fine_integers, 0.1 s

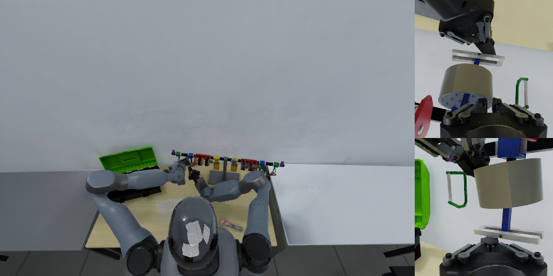R 613 125 137, 85 51 -15, 51 -86 0, 0. L 613 130 236, 80 -5 -60, -5 99 -15, 9. Camera -111 -51 1242, 68 2 -74, 0 -100 -3
61318,12530,13659,-20711,-5738,-17900,0,61271,12976,23632,-1430,22143,-1416,852

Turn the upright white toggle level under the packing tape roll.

61186,12933,14665,-20584,-5730,-17936,0,61279,12952,23639,-1434,22129,-1427,0
